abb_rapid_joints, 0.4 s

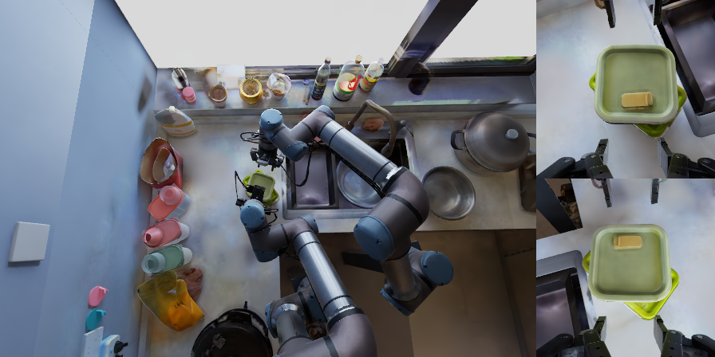R joints 115 -48 65 -98 -77 57, 570 262 207, -22 14 -97, 54 84 0, 56. L joints 93 -94 135 -147 -93 -143, 423 357 208, 26 -3 -96, -53 -84 -12, 57. Camera 238 345 1339, 24 -7 -97, -28 -96 0
T_ROB_R: MoveAbsJ [114.9,-48.4,65.4,-98.2,-76.8,56.8], vmax, fine, tool0;
T_ROB_R: g_MoveTo 55.7;
T_ROB_L: MoveAbsJ [93.4,-94.0,135.4,-146.8,-93.4,-143.3], vmax, fine, tool0;
T_ROB_L: g_MoveTo 57.4;

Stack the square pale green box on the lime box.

T_ROB_R: MoveAbsJ [113.8,-49.0,59.2,-91.3,-77.2,55.7], vmax, fine, tool0;
T_ROB_R: g_MoveTo 87.4;
T_ROB_L: MoveAbsJ [95.3,-100.6,132.5,-137.2,-93.9,-141.4], vmax, fine, tool0;
T_ROB_L: g_MoveTo 87.6;
